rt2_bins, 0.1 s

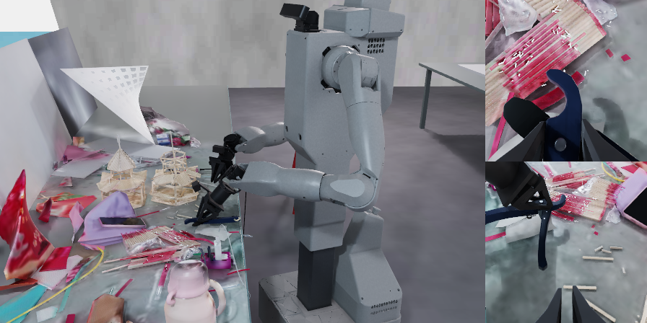R 438 -90 125, 61 65 -45, 74 -67 5, 10. L 552 104 66, 64 -14 -76, -22 -97 -1, 31. Camera 981 1692 881, -33 -88 -34, -94 35 0

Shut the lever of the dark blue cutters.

0 129 132 127 128 129 133 255 124 125 130 128 127 126 254
